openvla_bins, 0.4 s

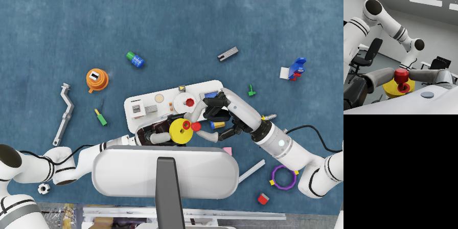R 52 25 737, -86 40 -32, -35 -91 -21, 19, tips -1 96 121, -16 114 150, -14 79 81, -30 80 71, -46 83 61. L 14 34 770, 39 -20 -90, 80 -41 44, 52, tips 2 83 132, 19 131 150, 18 80 82, 34 81 71, 54 79 71. Camera 1120, 0 -15 -99

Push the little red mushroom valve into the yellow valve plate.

128 128 127 124 121 123 0 128 128 128 128 128 128 128 128 128 128 128 128 128 128 128 128 128 129 128 127 128 16 128 128 128 128 128 128 128 128 128 128 128 128 128 128 128
